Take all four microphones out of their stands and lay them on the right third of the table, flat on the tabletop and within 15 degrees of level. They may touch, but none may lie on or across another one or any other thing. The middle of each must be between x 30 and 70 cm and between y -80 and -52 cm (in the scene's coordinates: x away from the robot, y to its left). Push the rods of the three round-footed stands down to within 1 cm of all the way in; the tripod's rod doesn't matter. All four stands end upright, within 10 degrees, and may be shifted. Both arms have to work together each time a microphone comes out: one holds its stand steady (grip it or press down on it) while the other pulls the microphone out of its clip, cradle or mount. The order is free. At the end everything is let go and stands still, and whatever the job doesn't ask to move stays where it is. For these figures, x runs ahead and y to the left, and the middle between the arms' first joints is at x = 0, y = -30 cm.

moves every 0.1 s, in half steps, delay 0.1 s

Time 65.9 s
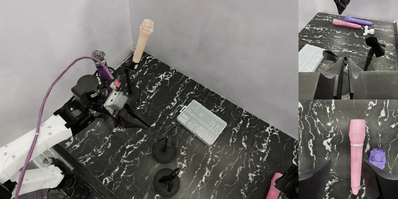C561 R621679261537580548579500439054 L503629302592508461461499408005

R501504502 L441566528494468509511
R500504500 L432582532493464510508
R501504502 L444572528493470510500
L446572524491472509511
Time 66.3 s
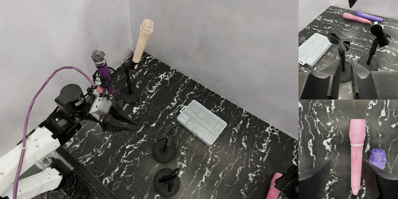C561 R621679260537580547579500439054 L493635305597509476476500403014

L446576524491472509511
L434592528490466510509
L446578524491472509500
L448576523493474507512
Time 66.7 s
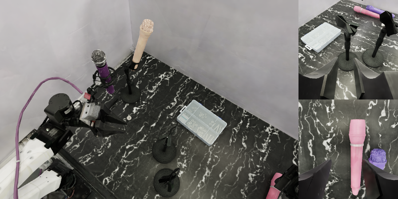C561 R622679261537580547579500439054 L483643308599511490490499401025

L448580523493474507511
L437592526490470507508
L449582518489476508500
L448578513489480505511
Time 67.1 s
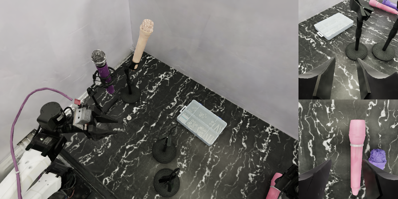C561 R622679261537580547579500439054 L474651312599512507507500400036

L448578510492482506511
L437592516489478505509
L450582509488482504500
L451578508490484503506
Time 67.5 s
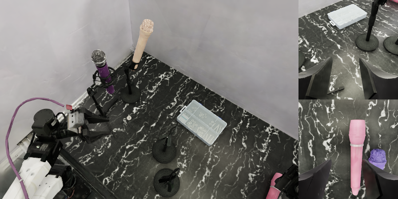C561 R622679261537580547579500439054 L466658316597513519519502402046

L451578508490486503506
L442586515490482503500
L454576508488486501500
L458578511487488499500
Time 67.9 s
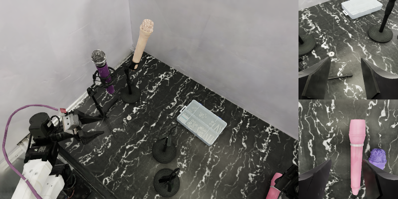C561 R621679261537580547579500439054 L456666320594515532532503405052

L459576515490490500500
L449578525492486499500
L458568518490490497500
L468556523496492498500
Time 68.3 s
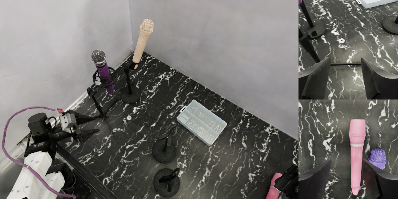C561 R621679261537580547579500439054 L447675326589518542542500409052

L477542529499494498500
L477534536502494499500
L483526527
L487522527500494497500
